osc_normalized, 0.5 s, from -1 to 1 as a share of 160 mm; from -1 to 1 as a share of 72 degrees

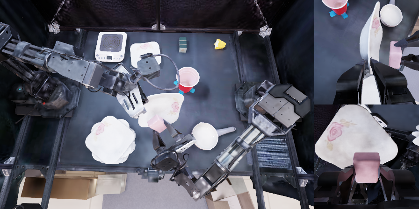R -176 -21 230, 86 49 -10, -48 75 -46, 35. L -106 28 285, 13 -44 -89, -88 -47 10, 7. Camera -314 -22 805, 35 2 -94, 3 -100 -1

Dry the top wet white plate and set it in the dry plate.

[0.003, 0.002, 0.000, 0.000, 0.000, 0.000, 1.00, -0.005, 0.003, -0.001, 0.000, 0.000, 0.000, 1.00]
